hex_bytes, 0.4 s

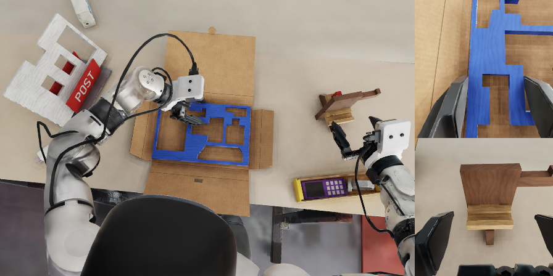R 313 590 212, -18 43 88, 98 0 20, 79. L -14 654 264, 69 72 -7, -8 -2 -100, 49. Camera 684, 0 96 29, 100 0 0

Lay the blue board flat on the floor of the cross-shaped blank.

8008008008008008000007B17F385F8007D57FC97E
